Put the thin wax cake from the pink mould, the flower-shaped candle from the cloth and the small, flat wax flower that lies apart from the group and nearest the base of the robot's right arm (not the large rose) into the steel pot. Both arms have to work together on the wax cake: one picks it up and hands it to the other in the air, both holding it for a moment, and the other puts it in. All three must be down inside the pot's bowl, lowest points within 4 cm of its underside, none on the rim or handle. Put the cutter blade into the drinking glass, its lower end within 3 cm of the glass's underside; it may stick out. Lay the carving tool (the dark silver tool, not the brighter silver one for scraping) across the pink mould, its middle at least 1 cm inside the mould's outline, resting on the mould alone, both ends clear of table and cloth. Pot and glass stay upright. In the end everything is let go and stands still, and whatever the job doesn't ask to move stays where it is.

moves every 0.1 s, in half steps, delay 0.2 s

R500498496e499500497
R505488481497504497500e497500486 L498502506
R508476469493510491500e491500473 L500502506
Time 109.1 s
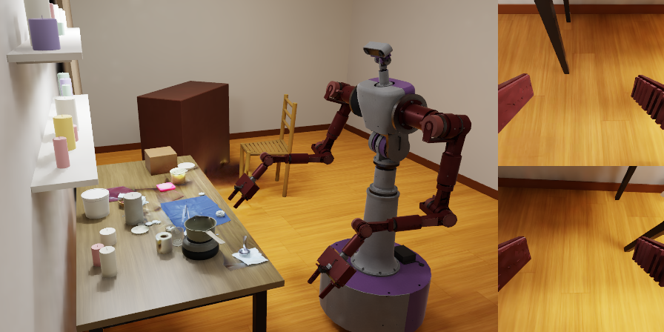C520 R475758803435573480466496594092e609706852 L566767621437574478468500595092e702706664 E500536

R509466459492514488500e484500458
R508450450488518487500e479498447
R512438447487524484500e476494438
R515426448486532482500e471490429
R524416449484538481500e469486422
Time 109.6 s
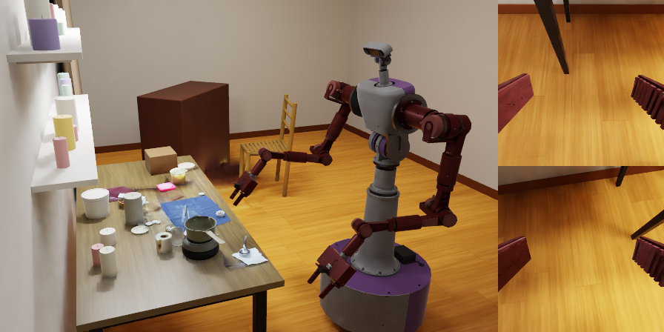C520 R477749794442580483483508598092e604704841 L566767621437574478468500595092e702706664 E500536

R531408452484542479500e472482417
R540402457482546478500e469476413
R548394463482550478500e471470412
R559394469482554478500e473466413
R567392470482556478500e477462414
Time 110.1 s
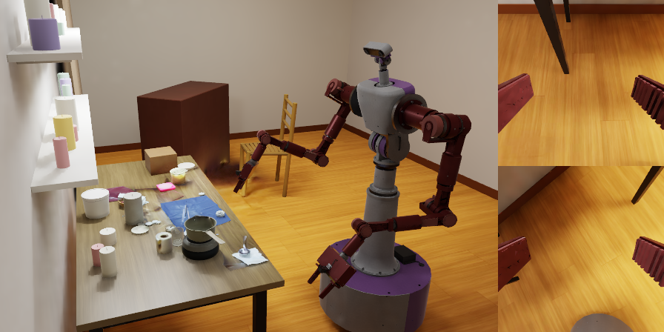C520 R485728785453588491524522595092e596700823 L566767621437574478468500595092e702706664 E500536

R576396475482556478500e480458418
R583400478482556478500e484458423
R588406477484554479500e487458431
R587414479486550480500e490458436
R582424480486546482500e495460445
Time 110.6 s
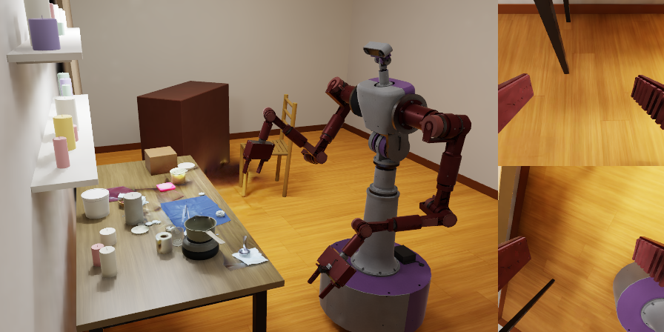C520 R505702779471596497573524564092e590690802 L566767621437574478468500595092e702706664 E500536

R575436481487540484500e499466452
R563448485492532486500e499472463
R547462488495522490500e500478472
R527478491496512494500e502488484
R512492496e503496493
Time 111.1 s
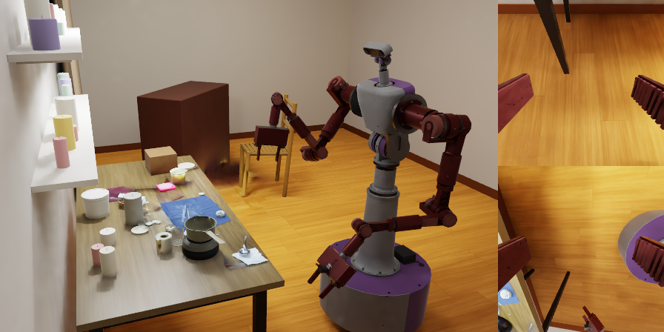C520 R525684775487599495595514528092e588681790 L566767621437574478468500595092e702706664 E500536

R504498500
hold
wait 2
L493496502502498501500e495500496
L476476508510496502500e481502488
L455450517518494503500e462502477
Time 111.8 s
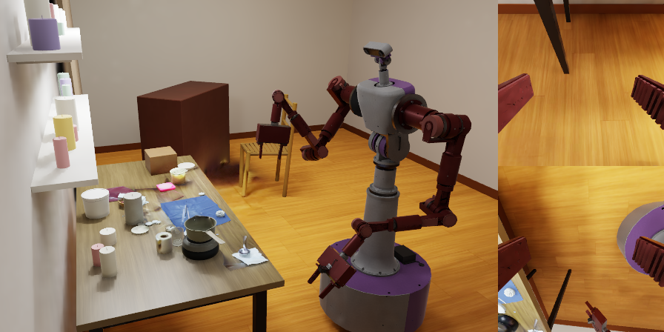C520 R526683774488599494596514526092e588679788 L566767622437574479467499594092e700706662 E500536

L433422530526494505500e445500464
L423398546532496506500e430496454
L418376563539498504500e417490447
L425356581540502500500e405484440
L442342598540508496500e398474436
